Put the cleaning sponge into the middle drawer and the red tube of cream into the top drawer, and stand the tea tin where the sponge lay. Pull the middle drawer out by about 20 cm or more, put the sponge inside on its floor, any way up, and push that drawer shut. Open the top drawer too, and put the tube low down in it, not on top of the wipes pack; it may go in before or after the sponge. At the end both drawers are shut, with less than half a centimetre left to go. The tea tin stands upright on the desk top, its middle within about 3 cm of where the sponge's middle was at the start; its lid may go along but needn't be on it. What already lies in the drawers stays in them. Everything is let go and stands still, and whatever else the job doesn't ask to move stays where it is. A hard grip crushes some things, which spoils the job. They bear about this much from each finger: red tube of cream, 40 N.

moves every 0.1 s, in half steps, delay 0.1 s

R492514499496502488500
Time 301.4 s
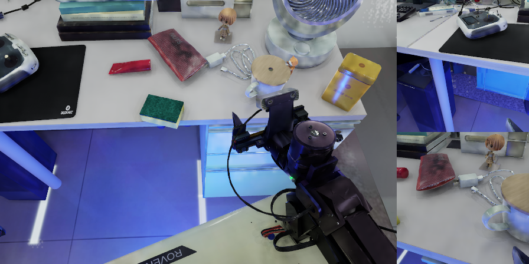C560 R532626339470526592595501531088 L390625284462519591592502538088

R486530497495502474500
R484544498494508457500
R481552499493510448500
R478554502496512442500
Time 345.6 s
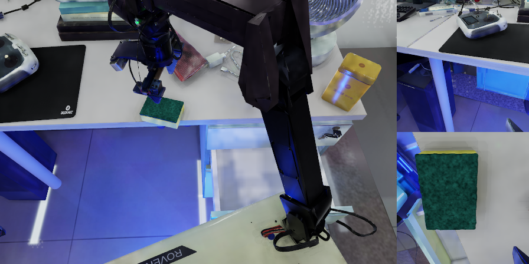C560 R484625356504600503526496597088 L390625284462519591592502538088

R496502500
R496502500
hold
hold
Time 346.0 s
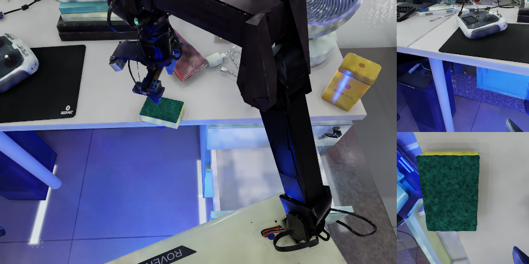C560 R483626355504600503525497597088 L390625284462519591592502538088

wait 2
R499528497
R496554494501498503500
R493566495
R489558500505498504500
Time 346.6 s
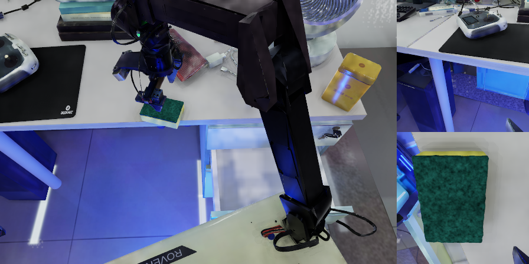C560 R483633354505600501525498597088 L390625284462519591592502538088

R490550503505500504500
R495546502
R497546503
R498548504
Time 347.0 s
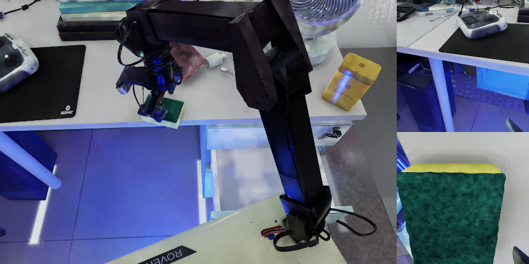C560 R482643354503600502524497597088 L390625284462519591592502538088

R498536504
R498524504
R500512504
R501506503
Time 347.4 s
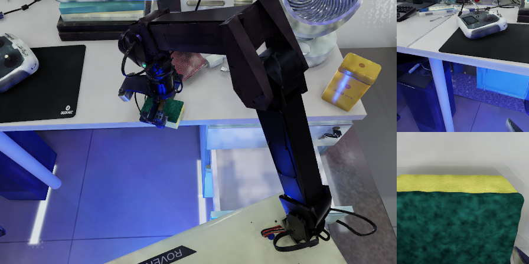C560 R482649354502600503524497597088 L390625284462519591592502538088

R501504503500500500494
R504504502500500500494
R502502501500500500488
R501502503500500500488
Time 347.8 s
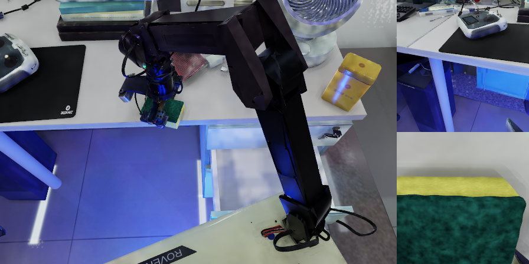C560 R482650354502600503524497597081 L390625284462519591592502538088

R502500501500500500488
R502500501500500500488
R500500500500500500488
R500500500500500500488
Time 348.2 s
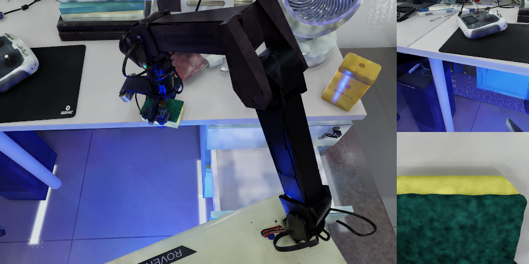C560 R482650354502600503524497597061 L390625284462519591592502538088

R500500500500500500488
R500500500500500500488
R500500500500500500488
R500500500500500500494
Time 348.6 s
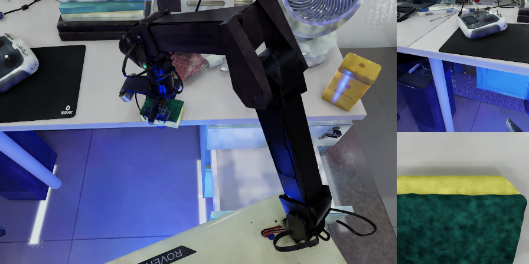C560 R482650354502600503524497597057 L390625284462519591592502538088

R500500500500500500494
R500500500500500500494
R500500500500500500504
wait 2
R498466506
R495430511
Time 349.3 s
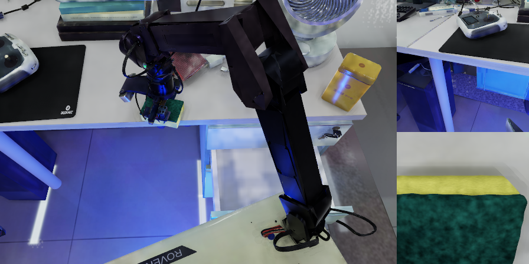C560 R482649354502600503524497597057 L390625284462519591592502538088

R521402511500514500500
R552392504499526497500
R598424493499548497500
R632462485498562499500
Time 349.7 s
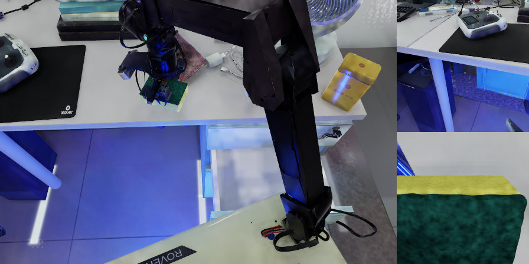C560 R488633356502600503534496594057 L390625284462519591592502538088

R638488463498570499500
R627494454502574501500
R610494432504574502500
R603496421502574501500
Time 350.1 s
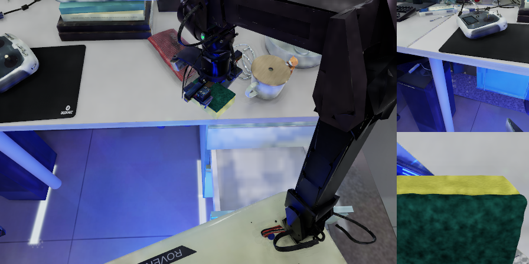C560 R518629344504600501575496566057 L390625284462519591592502538088

R596496407502572501500
R592500401502572501500
R586528406500568500500
R581556412498566499500
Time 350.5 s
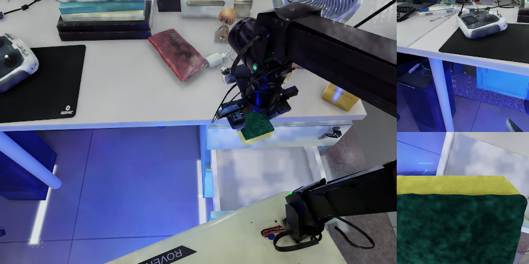C560 R534630326504600501595496531057 L390625284462519591592502538088

R553596450498544499500
R524622488503524499500
R505634515506510500500
R498630527508504501500
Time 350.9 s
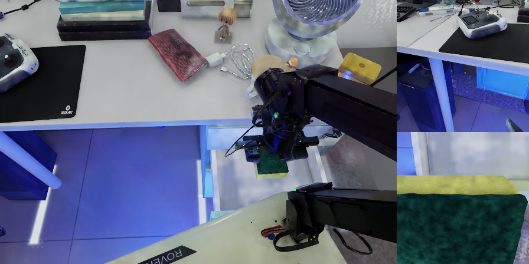C560 R544650314505600496600495507057 L390625284462519591592502538088

R496614531508502501500
R495602528510502502500
R497596523508500501500
R497596518506500500500
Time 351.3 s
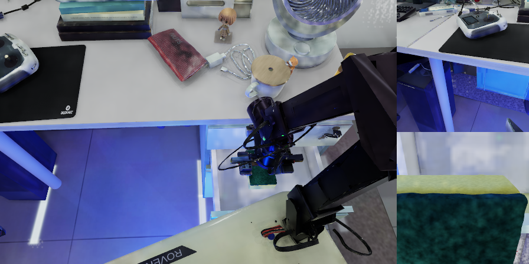C560 R543672316505600496600495505057 L390625284462519591592502538088

R497602518508500501500
R498608516508500501500
R498612516508500501500
R498614516508500501500
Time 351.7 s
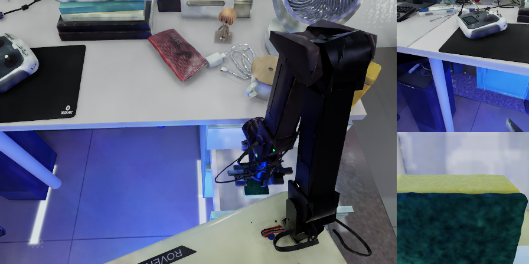C560 R543693317505600496600496505057 L390625284462519591592502538088

R498616516508500501500
R500616511
R501600509
R502586505
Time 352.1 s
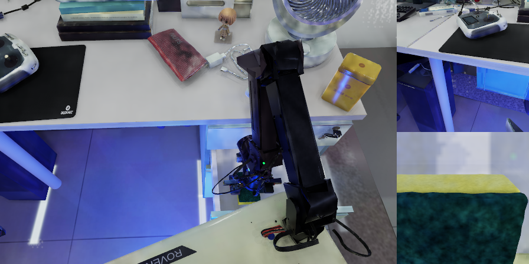C560 R542716319503600498600497505057 L390625284462519591592502538088

R504558502
R505534498
R505520498
R506518496
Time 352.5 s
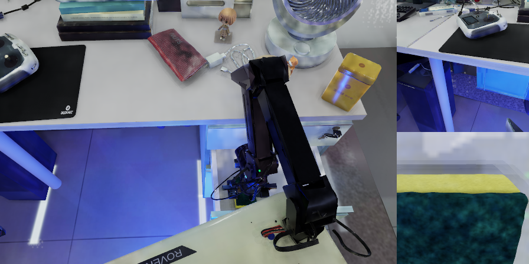C560 R542727320502600500600498505057 L390625284462519591592502538088

R506512496499500497525
R507504494499500497525
R507500494499500497515
R507500492
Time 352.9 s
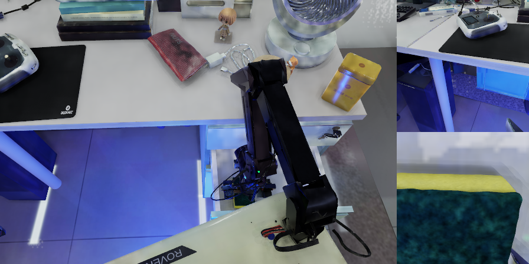C560 R542729321502600500600498505080 L390625284462519591592502538088

R507500492
R506500491
R505500493
R503500497
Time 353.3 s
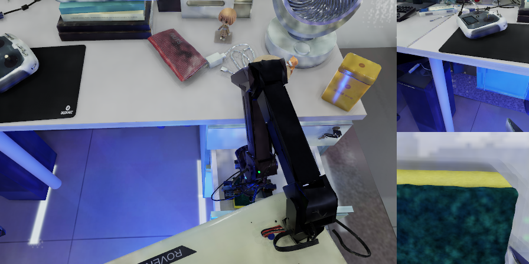C560 R542729320503600500600497505080 L390625284462519591592502538088

hold
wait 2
R501466498
R501432498
R498394504
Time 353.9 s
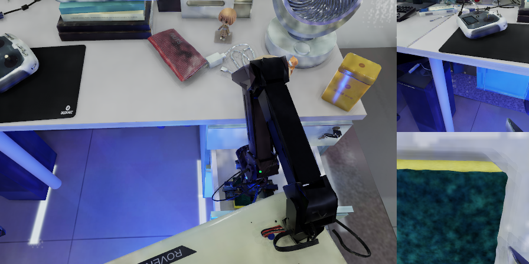C560 R543724319504600499600496505080 L390625284462519591592502538088

R498374504
R456406491500498485507
R412446477499498471507
R382486467499500461500
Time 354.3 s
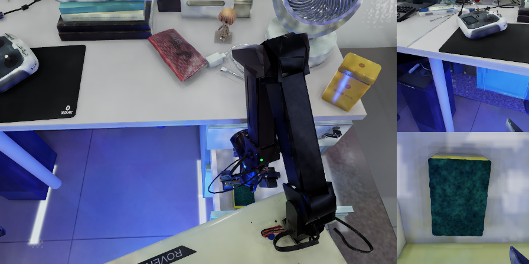C560 R537705320509600502599491509085 L390625284462519591592502538088

R382506471502506453500
R384514468503506451500
R391514466503504450500
R404518450506502444500
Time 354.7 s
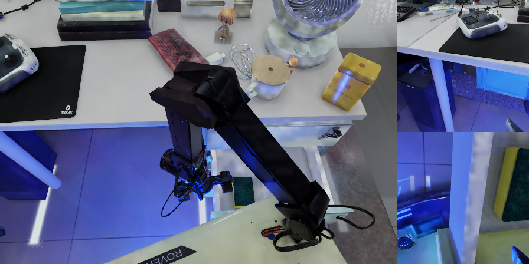C560 R506707314537593504592463513087 L390625284462519591592502538088

R417520434507500440500
R467524402507498440500
R509526383508496443500
R544522397508496454500
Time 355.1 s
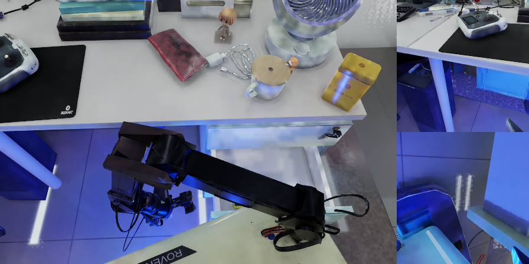C560 R493713300562578509577437515087 L390625284462519591592502538088

R552514420507496466500
R563504463506494481500
R575500492503494488500
R559498524502480494500
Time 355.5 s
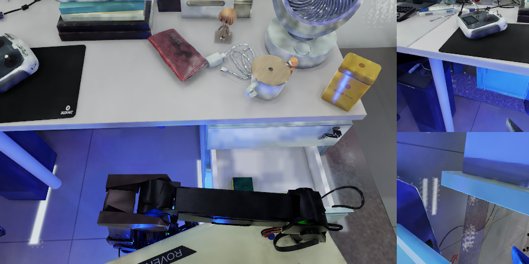C560 R505717287576563516561423517087 L390625284462519591592502538088

R532500548502464501500
R506498569503456503500
R493498579502454501500
R492496605508446497500
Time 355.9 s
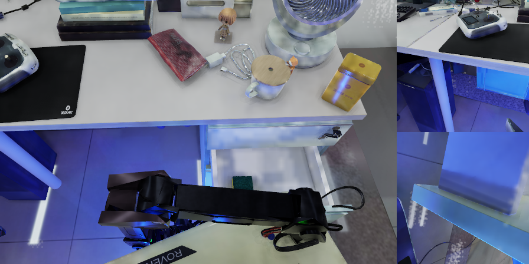C560 R512717293572563528557423528087 L390625284462519591592502538088

R491496622510442496500
R490494625510444496500
R486490628515446495500
R486488630517446496500
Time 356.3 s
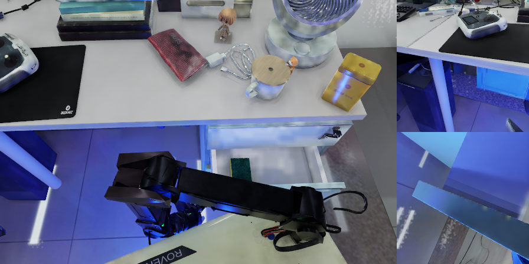C560 R514719314561562549544422544087 L390625284462519591592502538088

R484488630517446496500
R482488618515452495500
R481488605514458497500
R478488580513474499500
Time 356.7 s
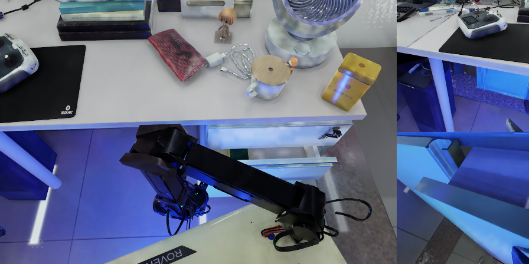C560 R516719334547559566529419552087 L390625284462519591592502538088

R476488559511488500500
R481486542509494499500
R485486537508496501500
R485486533508498501500
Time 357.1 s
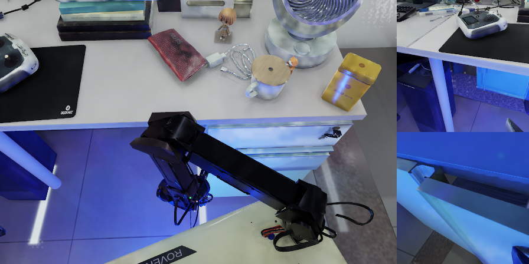C560 R515719340544558569525419553087 L390625284462519591592502538088

R485486533508500501500
R485486531510500502500
R484486528509500504500
R484486528509500504500
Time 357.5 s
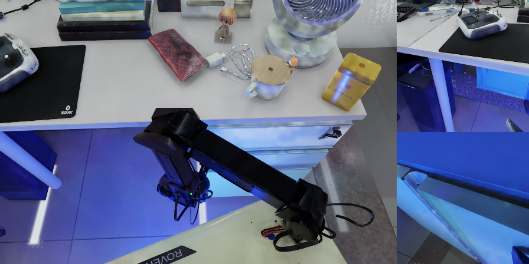C560 R515719342544558569524419553087 L390625284462519591592502538088

R486486529509500504500
R486486524509500504500
R485486522509500504500
R483486521509500504500
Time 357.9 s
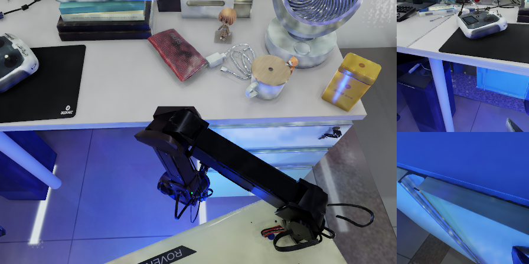C560 R515719343544558569524419553087 L390625284462519591592502538088

R483486521509500504500
R483486521509500504500
R483486521509500504500
R483486521509500504500
R483486521509500504500
R476474490509500506500
R470460457506500507500
R470426440503500508500
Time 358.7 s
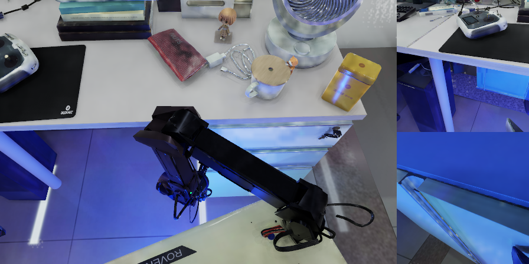C560 R513717342543557570525418552087 L390625284462519591592502538088

R487402436498500504500
R493378465498500504500
R495366487501498503500
R499360502503498503500
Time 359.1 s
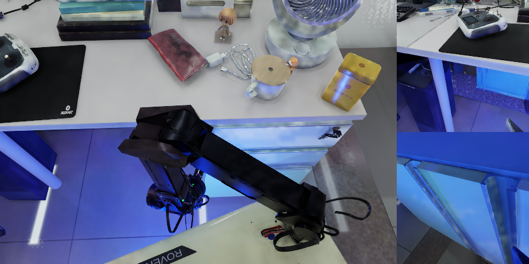C560 R510697332540559571525419553087 L390625284462519591592502538088

R501360503503496503500
R509362504506502511500
R513362505511506520500
R524362510518514531500
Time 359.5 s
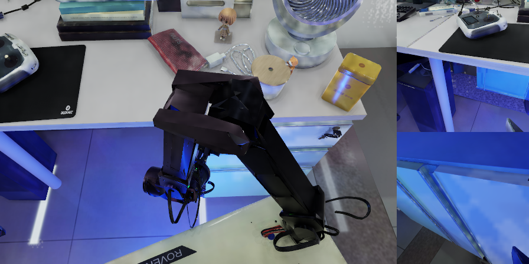C560 R512670333536559572530419551087 L390625284462519591592502538088

R529362514520518541500
R533362524524524547500
R535364530528526548500
R542372545530530549500
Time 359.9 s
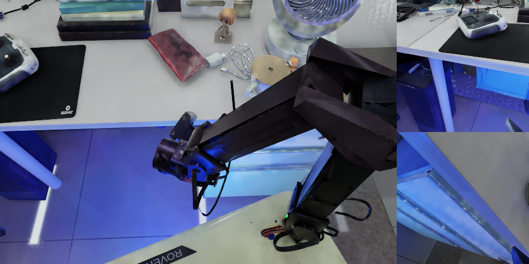C560 R518645335528559575557427536087 L390625284462519591592502538088

R547380560529530551500
R547394580531532551500
R543406595530530553500
R540422609527528554500
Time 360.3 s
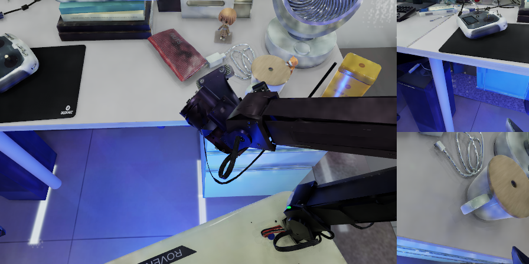C560 R528625346527554580584446508087 L390625284462519591592502538088

R536428618528526553500
R531430619529524551500
R529432613530524549500
R522440593526520543500
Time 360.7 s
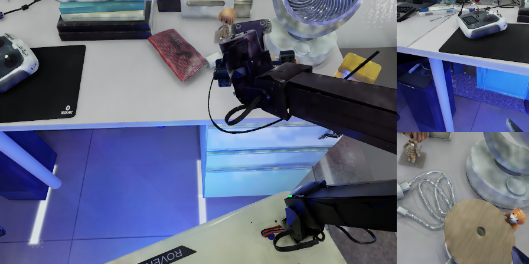C560 R538616366528550582595474483087 L390625284462519591592502538088

R517448574522516535500
R506464543515508521500
R498476521510502513500
R494480510508500507500
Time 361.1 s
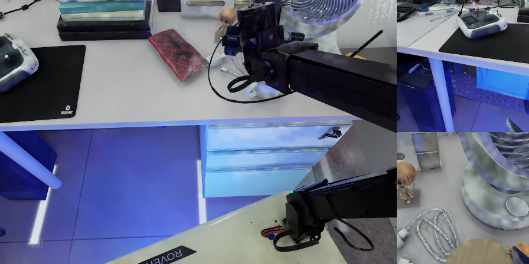C560 R541612377528547584596491473087 L390625284462519591592502538088

R494480509507500505500
R494480509507500505500
R494480509507500505500
R496486505505500504500
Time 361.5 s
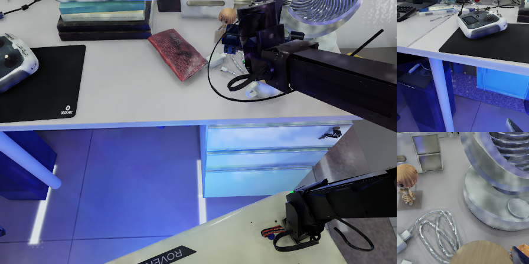C560 R541611377527547584596493473087 L390625284462519591592502538088

R498490504
R499494502
R499496502
hold
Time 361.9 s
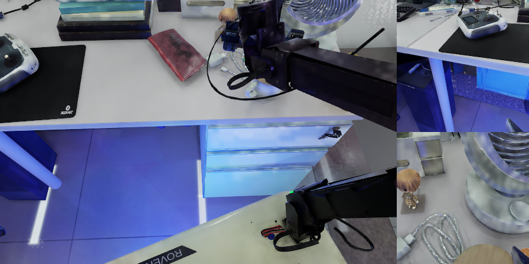C560 R540610378527546585596495473087 L390625284462519591592502538088

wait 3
R521496476500508500500
R540494454500516500500
R568498424498528499500
R583504407494534498500
R590502401494536498500
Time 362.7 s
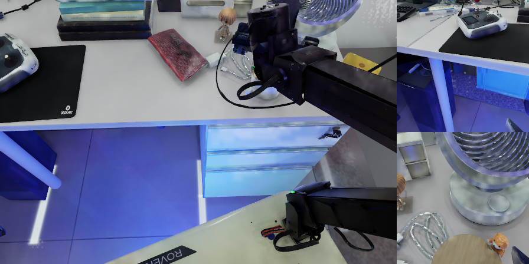C560 R548607368534544583593498463087 L390625284462519591592502538088

R589504404493536497500
R571506421493530497500
R557508435493524497500
R533512462493514495500
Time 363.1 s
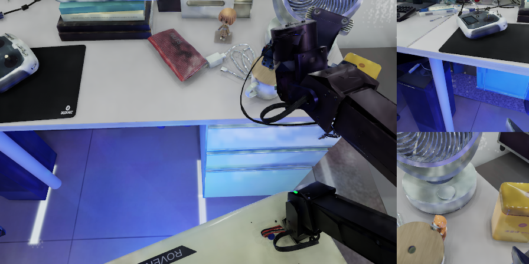C560 R561604352549545574584498445087 L390625284462519591592502538088

R516512483493508495500
R507512494495504496500
R506508496495502496500
R506506496
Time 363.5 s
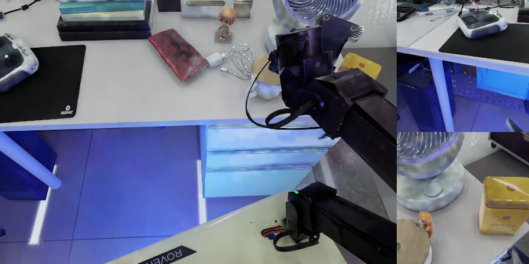C560 R564605349552546572582498442087 L390625284462519591592502538088

R506506496
R504506495
R503506497
hold
hold
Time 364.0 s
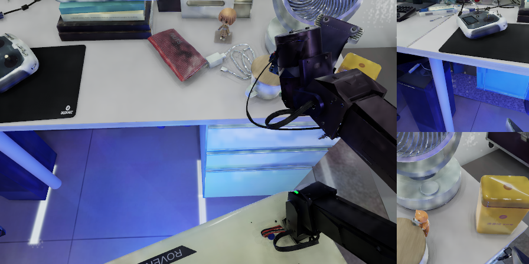C560 R564606349553546571581496442087 L390625284462519591592502538088

hold
hold
R518502499500488500500
R536504497498476499500
R543502500499460502500
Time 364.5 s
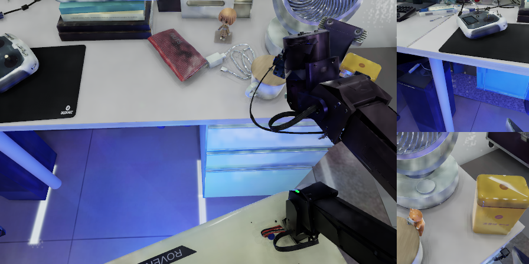C560 R568607347552547571582495443087 L390625284462519591592502538088

R544502503499450502500
R543502505500442500500
R541502506501438498500
R538500507503438499500
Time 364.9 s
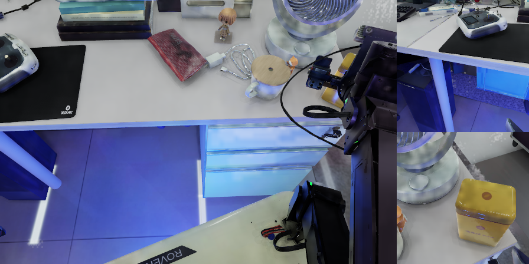C560 R582609346534550580593496463087 L390625284462519591592502538088

R538494507503438497500
R542486504506438496500
R544490498506440496500
R542498498507442499500
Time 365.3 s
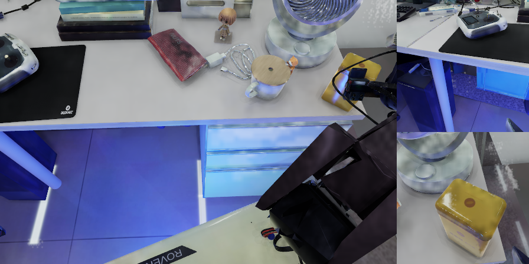C560 R594610347506552585600497494087 L390625284462519591592502538088

R540502497506442500500
R536508502506444500500
R531512504508446501500
R524524510510448502500
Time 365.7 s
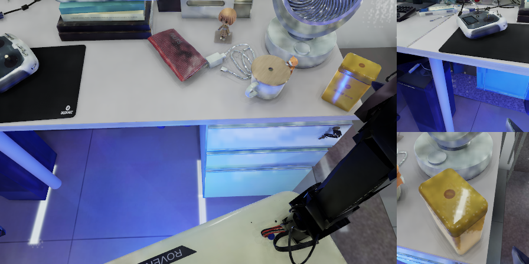C560 R606614347478554581596498528087 L390625284462519591592502538088

R520532515511450505500
R512544522513452505500
R508552529511454505500
R502546527509462506500
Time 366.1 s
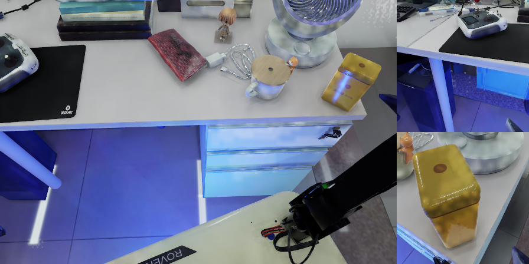C560 R612624351452551572582498557087 L390625284462519591592502538088

R501534520507472505500
R497510512505486504500
R496494505504496506500
R494486504504500506500
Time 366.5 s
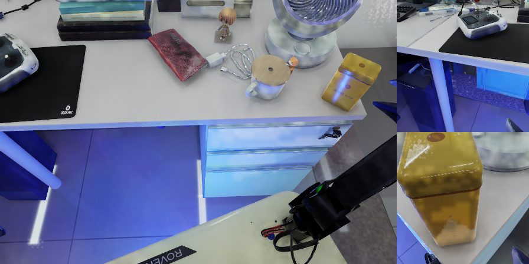C560 R613631355440549563571496570087 L390625284462519591592502538088

R494488504501502507500
R494490504501504507500
R495490502501504507500
R496490505502504505500
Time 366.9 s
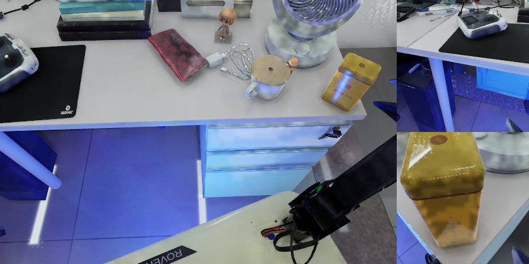C560 R612631355440549563571497571087 L390625284462519591592502538088

R498490504
R499494502
R499496502
hold
